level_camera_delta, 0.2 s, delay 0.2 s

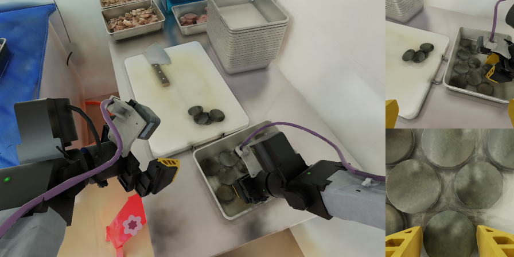R 137 570 239, -24 88 41, 86 0 50, 43. L -71 375 229, 68 48 55, 64 -2 -77, 93. Camera 593, -1 81 58, 100 1 0

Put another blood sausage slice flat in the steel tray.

R497502505498501499495 L500500500500500500500
